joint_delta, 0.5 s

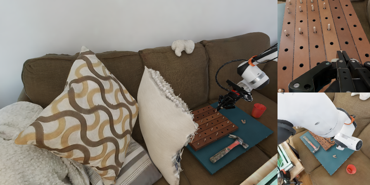R joints -49 72 19 -87 26 123 37, 518 -136 133, 3 79 -62, 100 -8 -5, 4. Camera 1 733 880, 70 -37 -60, -43 -90 5

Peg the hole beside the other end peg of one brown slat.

R503563506569478456457496
